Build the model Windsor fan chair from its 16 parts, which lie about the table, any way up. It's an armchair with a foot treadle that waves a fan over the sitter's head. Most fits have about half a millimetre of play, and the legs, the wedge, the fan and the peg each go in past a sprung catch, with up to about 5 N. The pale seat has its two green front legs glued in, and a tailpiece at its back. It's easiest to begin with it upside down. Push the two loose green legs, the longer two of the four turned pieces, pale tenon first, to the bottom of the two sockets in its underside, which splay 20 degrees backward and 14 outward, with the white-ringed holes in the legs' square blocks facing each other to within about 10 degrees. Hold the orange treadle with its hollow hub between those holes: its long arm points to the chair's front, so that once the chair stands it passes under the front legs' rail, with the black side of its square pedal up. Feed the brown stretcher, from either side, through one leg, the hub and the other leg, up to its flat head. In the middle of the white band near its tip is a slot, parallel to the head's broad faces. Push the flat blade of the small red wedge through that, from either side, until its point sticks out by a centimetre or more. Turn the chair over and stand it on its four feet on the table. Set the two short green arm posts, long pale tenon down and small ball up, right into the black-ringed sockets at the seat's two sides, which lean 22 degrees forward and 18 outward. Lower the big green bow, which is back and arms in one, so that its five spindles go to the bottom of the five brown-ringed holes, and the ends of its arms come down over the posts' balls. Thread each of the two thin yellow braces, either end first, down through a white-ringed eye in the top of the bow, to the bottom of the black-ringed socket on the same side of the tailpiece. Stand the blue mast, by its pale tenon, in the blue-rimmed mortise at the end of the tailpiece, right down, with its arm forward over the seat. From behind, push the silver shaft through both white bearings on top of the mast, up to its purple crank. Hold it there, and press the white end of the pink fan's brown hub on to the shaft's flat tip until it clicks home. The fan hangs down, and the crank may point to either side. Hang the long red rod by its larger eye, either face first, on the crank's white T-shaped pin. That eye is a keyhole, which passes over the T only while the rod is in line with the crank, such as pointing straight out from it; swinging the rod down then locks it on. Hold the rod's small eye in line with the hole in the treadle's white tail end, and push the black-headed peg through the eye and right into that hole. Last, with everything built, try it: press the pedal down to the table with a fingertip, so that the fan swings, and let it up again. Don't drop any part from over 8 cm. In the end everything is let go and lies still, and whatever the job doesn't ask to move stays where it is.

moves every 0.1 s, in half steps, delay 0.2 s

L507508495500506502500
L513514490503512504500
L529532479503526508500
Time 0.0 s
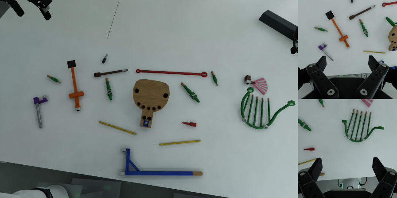C563 R623596335500600498597499476087e602545220 L419586365500600495597498478088e402548256

L542548469508538511500
L550560456508548515500
L550564444511554517500
L547564436511556519495
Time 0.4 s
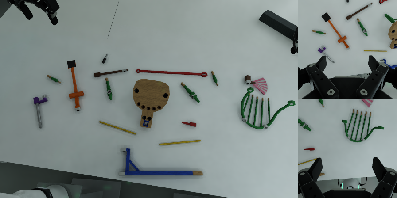C563 R623596335500600498597499476087e602545220 L424590364499600495594500467088e403548254

L543562437513556518495
L539562437511558519494
L537562441511558519500
L536560444511558519500
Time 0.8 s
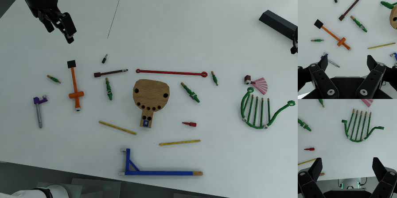C563 R623596335500600498597499476087e602545220 L434600358491600500582507443083e404546246

L536560448511558519500
L536558448511558519500
L535556450511558519500
L535554452511560517500
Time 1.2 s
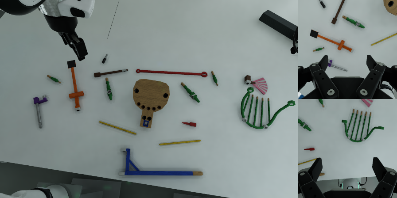C563 R623596335500600498597499476087e602545220 L443609351485599506562514423081e403545239

L533552454509560517500
L533550454509560517500
L534548456509558517500
L534548456509558517495
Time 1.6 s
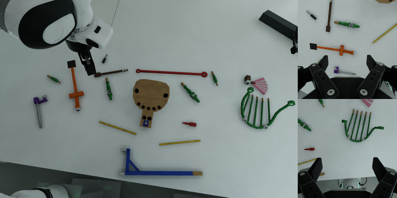C563 R623596335500600498597499476087e602545220 L451618345481597513537520409081e403545234

L534548456509558517495
L534546458509560517495
L532546460508560515500
L532544460508560515500
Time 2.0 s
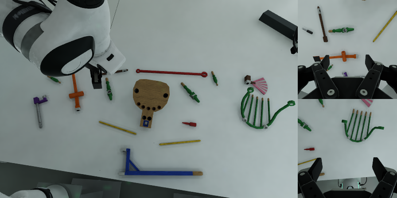C563 R623596335500600498597499476087e602545220 L458627340479596520509523403077e402545232

L532542460508560515500
L532542460508560515500
L534540460508560515500
L535540462508560515500
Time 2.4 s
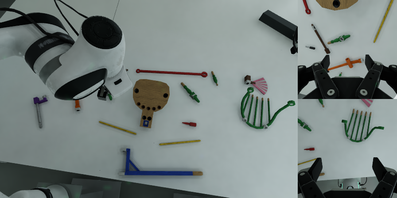C563 R623596335500600498597499476087e602545220 L465635335480594527480523405076e402545230

L533540462506560515500
L533540464506560515500
L535540466506560515500
L537542466506558513500
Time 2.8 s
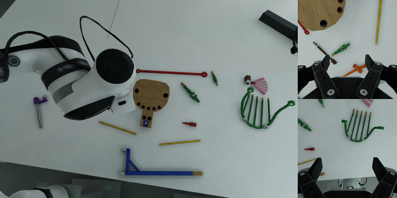C563 R623596335500600498597499476087e602545220 L472643329482592534452522415076e402545229

L539544467504558514500
L541546467504560514500
L544548469504560514500
L546550470502560514500
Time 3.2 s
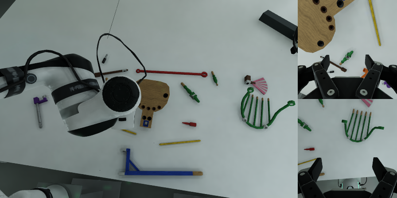C563 R623596335500600498597499476087e602545220 L478649324487591539429519432076e402545229

L546552470502560514500
L548552470502560514500
L548552470502560514500
L548552468500560514500
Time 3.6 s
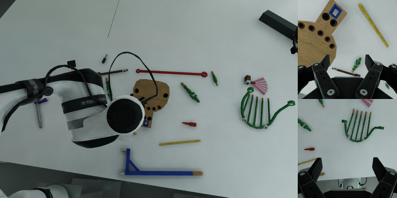C563 R623596335500600498597499476087e602545220 L485656320493590543412514455076e403545231

L550552468500560512500
L550552468500560512500
L550552468500560512500
L544552471500554510500
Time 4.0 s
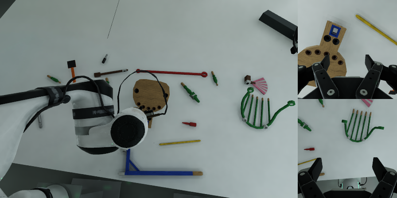C563 R623596335500600498597499476087e602545220 L492664315500590544402508482076e407545235

L541548475500548510500
L532540483499538508500
L525534492501528504500
L520528499500520502500
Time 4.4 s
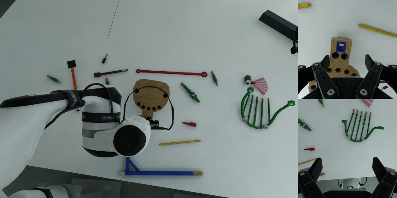C563 R623596335500600498597499476087e602545220 L498671311506591542400503507076e410546240

L517522505502514502500
L514520510502512502500
L514516514502508500500
L515516518502506498500
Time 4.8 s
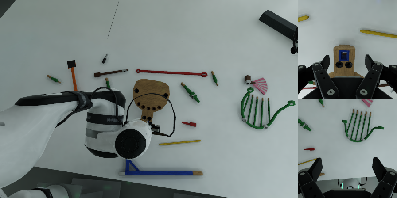C563 R623596335500600498597499476087e602545220 L499676309507591541401500516076e413547243

L515516520
L515516518
L513512516
L512506514
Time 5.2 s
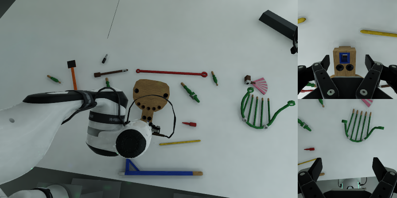C563 R623596335500600498597499476087e602545220 L500678310508591541402499520076e415547245

L512502512
L512498512
L510498511
L510498511
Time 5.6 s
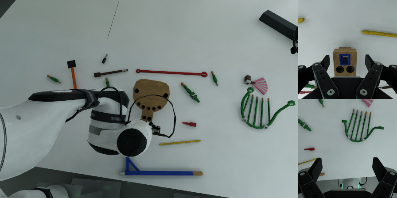C563 R623596335500600498597499476087e602545220 L500679310508591541402499520076e416548246

L507500509
L507502507
L505502503
hold
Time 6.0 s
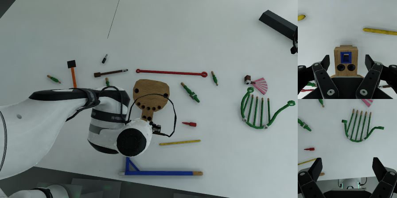C563 R623596335500600498597499476087e602545220 L501679311509591542402500520076e416548247

hold
hold
hold
hold
